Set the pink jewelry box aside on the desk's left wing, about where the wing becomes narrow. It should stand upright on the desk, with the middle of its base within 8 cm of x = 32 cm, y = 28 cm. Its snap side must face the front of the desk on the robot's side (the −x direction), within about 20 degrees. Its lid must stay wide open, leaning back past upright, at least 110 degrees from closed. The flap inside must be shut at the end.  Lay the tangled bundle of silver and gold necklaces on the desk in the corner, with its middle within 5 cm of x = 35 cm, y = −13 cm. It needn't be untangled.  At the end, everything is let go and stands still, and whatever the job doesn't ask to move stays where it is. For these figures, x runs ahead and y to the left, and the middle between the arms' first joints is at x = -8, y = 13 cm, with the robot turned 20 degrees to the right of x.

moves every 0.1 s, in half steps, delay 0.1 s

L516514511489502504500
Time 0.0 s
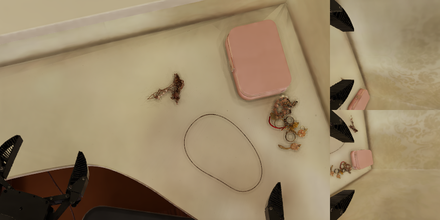C578 R566716267500528596600501500106e559661128 L455711283525523594597498475105e420664147

L534530523479504510500
L558534541472508513492e449584568
L574544550462510515492e457640615
L585540559460514517488
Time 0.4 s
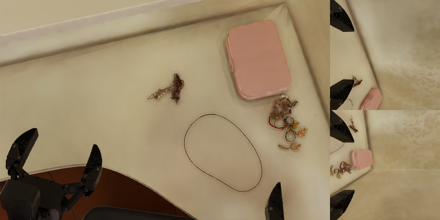C578 R566716267500528596600501500106e559661128 L463722288525547585596500472101e418678159

L588544564457512520491e578702710
L595546569455514522489e635690759
L602550574457518522492e588638789
L581526559467516518495e538578761
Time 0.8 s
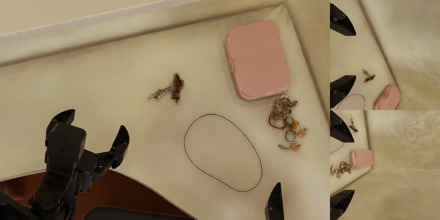C578 R566716267500528596600501500106e559661128 L476733296523568569595500468088e424703187

L576534564459518523493e533540778
L582542577450520529494e506498807
L594552587441522532490e470442848
L594560598433522538493e488400859
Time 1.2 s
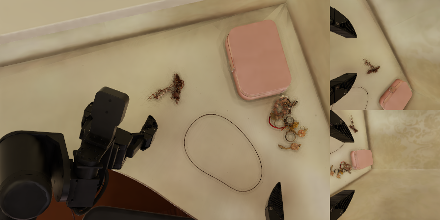C578 R566716267500528596600501500106e559661128 L491740301525580554592497461080e428707221

L563572595430518544491e525378824
L532574594437510549494e565368765
L514556585452504543494e581378689
L517538566467502530500e587396629
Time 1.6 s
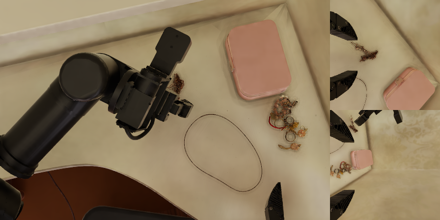C578 R566716267500528596600501500106e559661128 L504752313511598517588498452072e434694260

L517520542482502515500
L512512522489502508500
L506506509495502505500
L501500504e502486510
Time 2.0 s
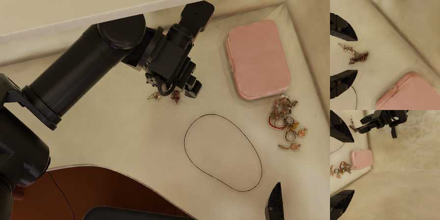C578 R566716267500528596600501500106e559661128 L507755319504600507587500451070e445682273

Le493492505
L496500503
hold
hold
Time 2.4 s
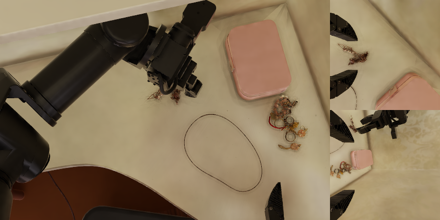C578 R566716267500528596600501500106e559661128 L507756318504600507587500451070e446681274

L505520503
L509542505500498500500
L504542501500498500495
L500532498500498500495e495492507
L497524496e493488509
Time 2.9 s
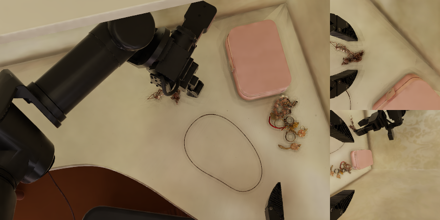C578 R566716267500528596600501500106e559661128 L509763319505600507588499452066e447681274

L492516503
L496510503
L498508500
L500504500500500500494
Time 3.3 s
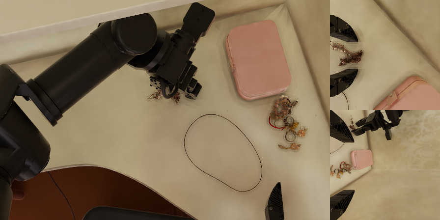C578 R566716267500528596600501500106e559661128 L508765319504600508588500452065e446680275

L500502500500500500494
L500502500500500500487
L500502500500500500487
L500502498500500500487
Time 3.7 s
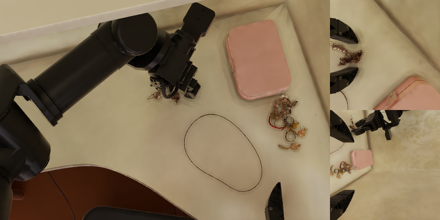C578 R566716267500528596600501500106e559661128 L508765319505600508588500452053e446680275

L500502498500500500487
L500502498498500500487
L497504496498500500487
L499504496500500500487
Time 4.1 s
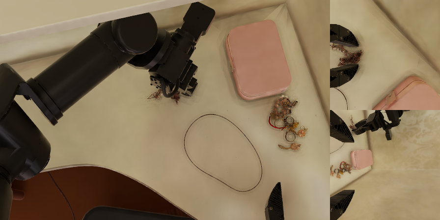C578 R566716267500528596600501500106e559661128 L508765320505600508588500452042e447679275

L499504496500500500487
L499504496498500502494
L499504496498500500494
L497492496500502500494
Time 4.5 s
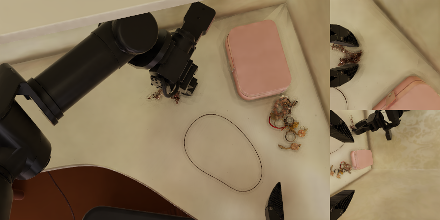C578 R566716267500528596600501500106e559661128 L508765320504600508588500452042e447679275

L497480496500502500504
L500466498
L502458502e484480513
L501464504e484478515
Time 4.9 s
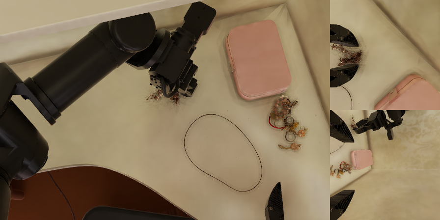C578 R566716267500528596600501500106e559661128 L509760318505600506587499452042e445679276

L496474511
L499486506
L501492504
L501496504
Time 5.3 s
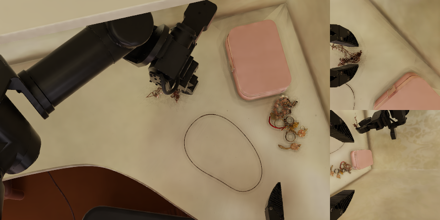C578 R566716267500528596600501500106e559661128 L508757319504600507587500451042e443676277

L501496504
L501496504
L501496504
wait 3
L490500475
L479500451500502500500
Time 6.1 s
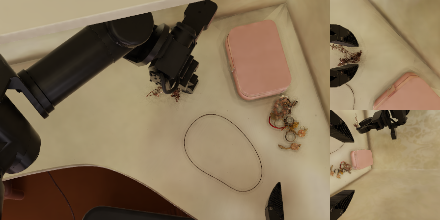C578 R566716267500528596600501500106e559661128 L508755318504600508587501451042e440678276

L466506417498506500500
L460504397498508500500e409524465
L468518410498506498500e427510474
L475530435
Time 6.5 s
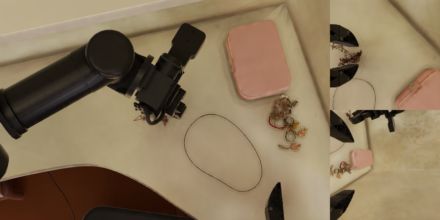C578 R566716267500528596600501500106e559661128 L500757302504600508586500448042e429682271

L487534462
L494534479
L498524490e495494505
L498520490e495488507
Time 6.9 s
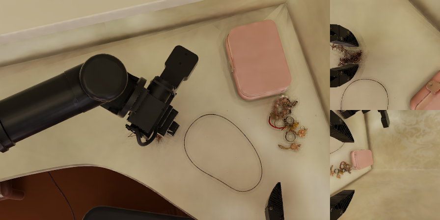C578 R566716267500528596600501500106e559661128 L499762297505600507585500448042e424684269

L496508499
hold
hold
hold
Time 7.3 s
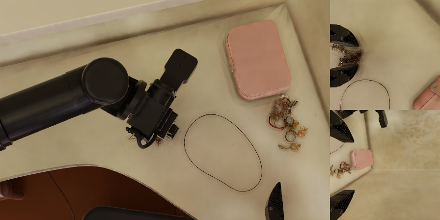C578 R566716267500528596600501500106e559661128 L499764297504600507585500448042e424682269

hold
L500500500500502500520
L500500500500502500520
L500500500500502500516
L500502498500500500506
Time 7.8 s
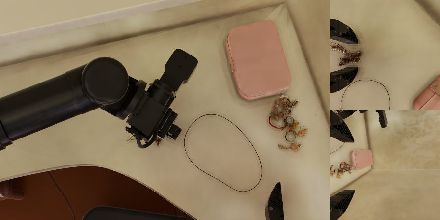C578 R566716267500528596600501500106e559661128 L499764297505600507585500447058e424682270

hold
hold
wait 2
L500480500502502498500
L501462504503504495500
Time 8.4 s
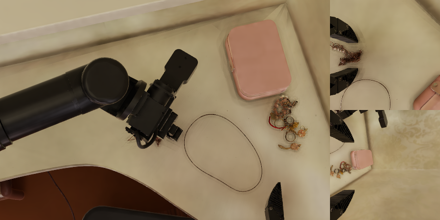C578 R566716267500528596600501500106e559661128 L498763296505600507585500447061e423682270

L511444514508510488500
L518436523513514484500
L526456534518520475500
L533482539521526470500e464490492
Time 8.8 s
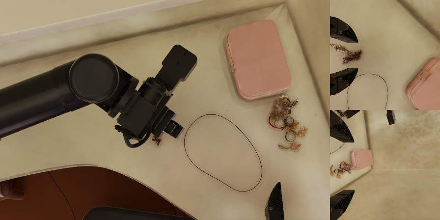C578 R566716267500528596600501500106e559661128 L501754299515598513580496440061e418679270

L533496539523526470500
L537500536523526468500
L534502535521526468495
L534502535521526470495
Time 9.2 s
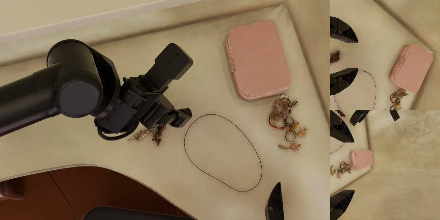C578 R566716267500528596600501500106e559661128 L510753309544586525562490422061e411678266

L536504534521526470493
L536506532521528470495
L532508533521526470494
L530510533521526470500
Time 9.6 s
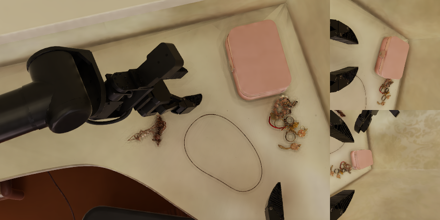C578 R566716267500528596600501500106e559661128 L518752316565571527545492411054e407679263

L525514530518522475495
L523514529514518477500
L522508523513516480500
L514510522510512486500
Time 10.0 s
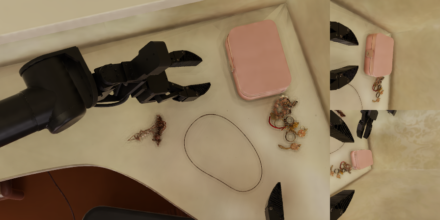C578 R566716267500528596600501500106e559661128 L524752323582553523529497404049e409682262

L511508514507508491500
L510504510505506493500e521520494
L505504505503504495500e513514494
L501500504
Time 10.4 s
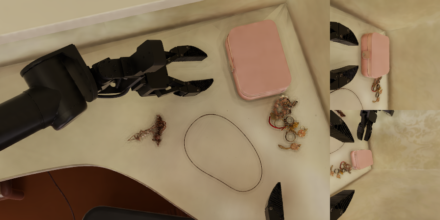C578 R566716267500528596600501500106e559661128 L526754325586546520522500402049e413686261

hold
hold
hold
L521514505
L536526508
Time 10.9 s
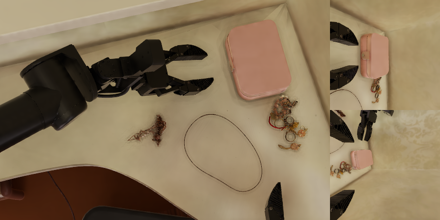C578 R566716267500528596600501500106e559661128 L526754326587545520522501403049e415687261

L533520504
L523518506498500500495
L524516508500500500495
L525512506
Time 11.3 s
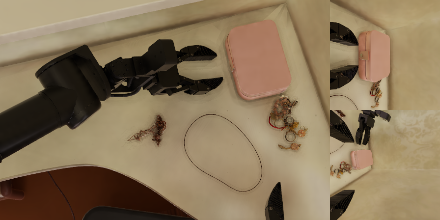C578 R566716267500528596600501500106e559661128 L533759327587545520522500402045e422689262

L519510505
L511508504
L511502504
L513500504
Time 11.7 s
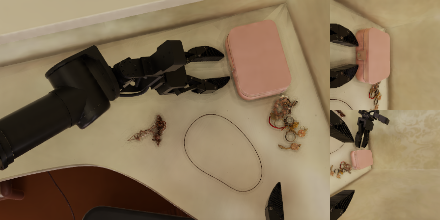C578 R566716267500528596600501500106e559661128 L536761328587545520522500403044e426690263

L513498504
L513498506
L513500506
L515498504
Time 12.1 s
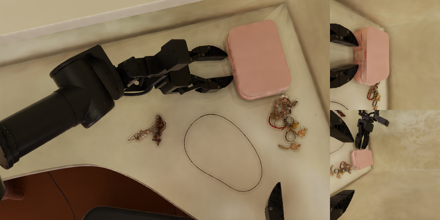C578 R566716267500528596600501500106e559661128 L538761328587545520522500403044e428691263

L507498503500502500460
L503498504500500500460
L503498504500500500467
L502498502500500500477
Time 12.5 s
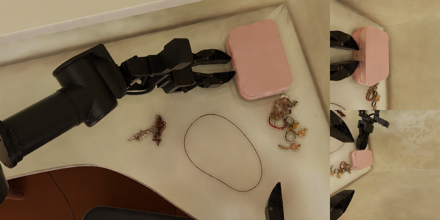C578 R566716267500528596600501500106e559661128 L539761328587545519522500402025e429691264

L502496502500500500476
L502496502500500500476
L502498502
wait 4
L489498496500490500490
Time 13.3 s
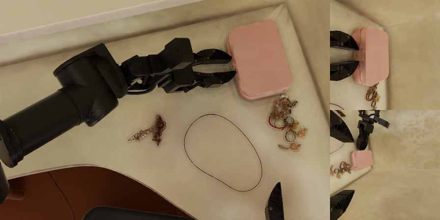C578 R566716267500528596600501500106e559661128 L539761328587545519522500402025e429691263

L476498490500482500490
L459500476498472502490
L453496472499464504490
L452494466496462503490
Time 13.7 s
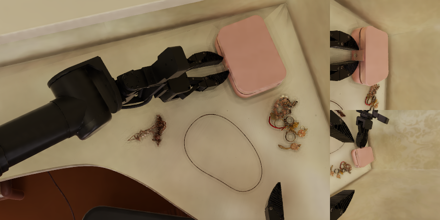C578 R566716267500528596600501500106e559661128 L532759327580547538542501409025e420691258

L452494466494462503490
L454494467495462505490
L454494469496462503490
L456494469496462503490e479520449
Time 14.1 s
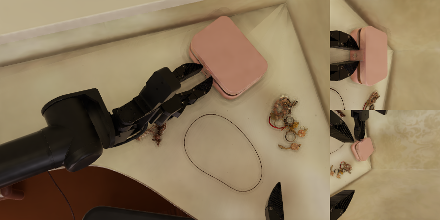C578 R566716267500528596600501500106e559661128 L523758323567549556564501423025e411693251

L455496471494462503490e487522447
L455496473494460501490
L453500476496460501490
L455502473498462498490
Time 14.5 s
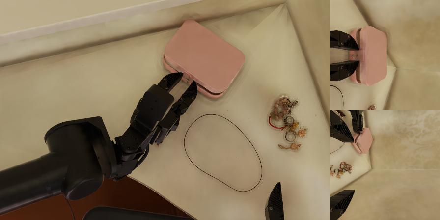C578 R566716267500528596600501500106e559661128 L512756318544552573586501448025e409697240

L453502476500462498490
L450502478500460500490
L448502478498460498490
L438502480498460498490
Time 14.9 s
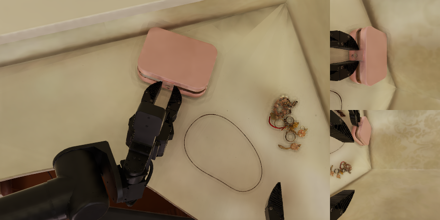C578 R566716267500528596600501500106e559661128 L501756315521552583597500475025e410701232

L428502482500460500490
L417502478500462500490e498510443
L409502475500464498490e490504439
L403504464498470498490
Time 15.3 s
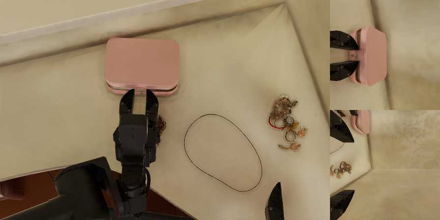C578 R566716267500528596600501500106e559661128 L487756312500552586600500500025e410703224

L405504455498476500490
L410504446498482502490
L416504437500486502490e458474434
L419504431500490502490e455466428
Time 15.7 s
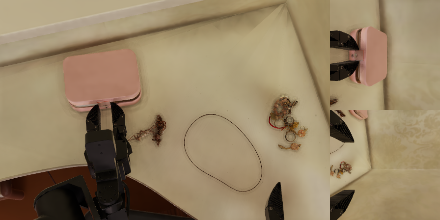C578 R566716267500528596600501500106e559661128 L466756302485551585598500517025e402698213

L422506424498492500490
L431502431
L442504435498496500490
L454504447e475468460
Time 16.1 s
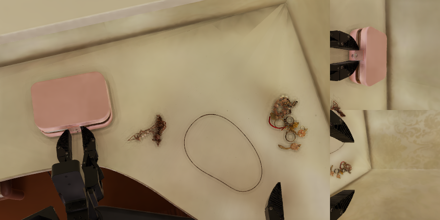C578 R566716267500528596600501500106e559661128 L453756289482552584598499522025e394691203

L462504456e481472463
L470502467
L478502475
L489500486
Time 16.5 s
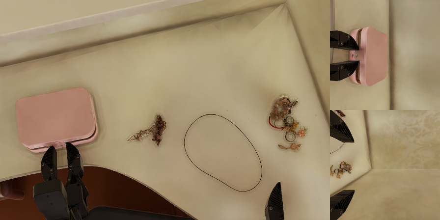C578 R566716267500528596600501500106e559661128 L447757282481552583598499522025e390687198

L497500492
hold
hold
L498490498490498500509
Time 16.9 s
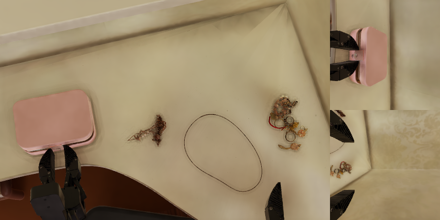C578 R566716267500528596600501500106e559661128 L447757282481552583598500522025e389685199

L498480498483498497500
L500456510483502495500
L499442516483502497500
L497432531491500497500e475470520
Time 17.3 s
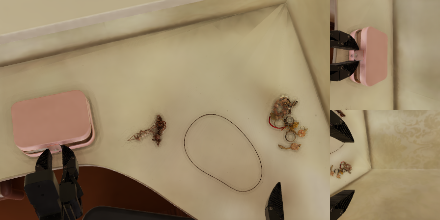C578 R566716267500528596600501500106e559661128 L446751281482564575597501523026e384681202

L497430539e482478513
L489436544
L488440549
L486446561498502500500
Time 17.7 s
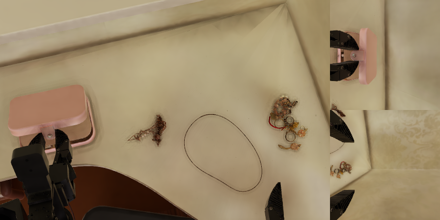C578 R566716267500528596600501500106e559661128 L445738289483566573597500523026e380676208

L485452565496502499500
L482458574498500500500e496492533
L483468576496500499500e503504528
L481478578496498499500
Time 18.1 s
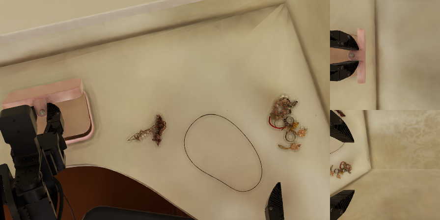C578 R566716267500528596600501500106e559661128 L442732302484570569598500522026e379673217

L479484581496498501500
L481500576494500499500
L481508576494500499500
L482516564494498499500
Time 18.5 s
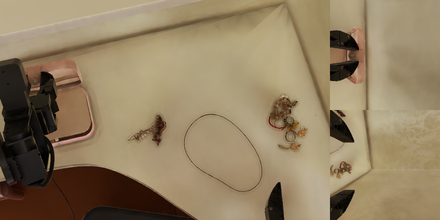C578 R566716267500528596600501500106e559661128 L439731317485574566598500522026e381675224

L483520556494498499500
L487522543
L490522534496500499500
L494518521
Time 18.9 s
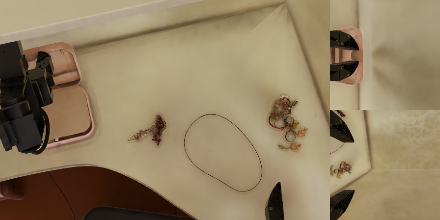C578 R566716267500528596600501500106e559661128 L436735326485576564597500523026e383678228

L494514513
L497508507
L498506502
L500504498
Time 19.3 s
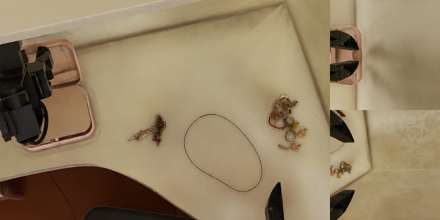C578 R566716267500528596600501500106e559661128 L436737328486576563597499523026e384679230

hold
hold
L500502498498500500519
L500502498498500500519
L500500500500500500515
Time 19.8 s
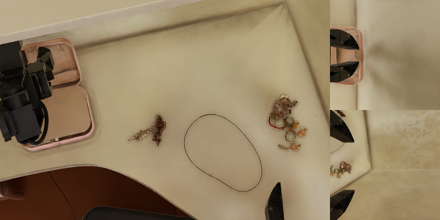C578 R566716267500528596600501500106e559661128 L436737328486577563597500523034e384679230

L500500500500500500506
hold
hold
hold
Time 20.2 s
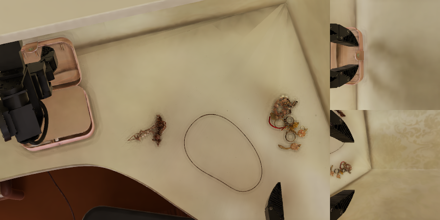C578 R566716267500528596600501500106e559661128 L436737328486577563597500523044e384679230

hold
L513484482494506501507
L524468463490512502508
L557478456485524505511
L587504451477532506507
L608524453474536502507
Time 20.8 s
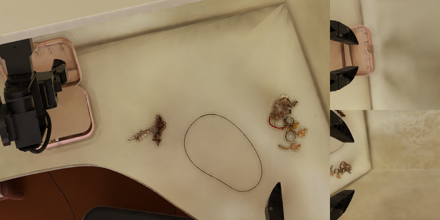C578 R566716267500528596600501500106e559661128 L447736317492585553600505507055e386679235

L607532459474536502500
L607538459472536505505
L607538461472534505500e564516576
L607538461474534504505e566506578
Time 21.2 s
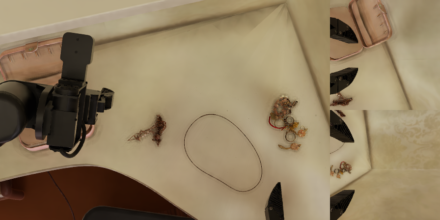C578 R566716267500528596600501500106e559661128 L466743309501593537598506483060e397685245

L603538460475536506500
L595536462476532504500
L582532470478528504500
L563526477483522505500e554480558
